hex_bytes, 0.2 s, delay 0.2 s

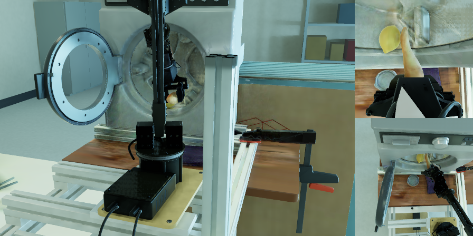R -12 236 969, 21 94 28, 94 -12 -32, 32. Camera 392, 0 29 96, 100 0 0

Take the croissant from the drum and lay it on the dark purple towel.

6F28217A28878187B1FFF
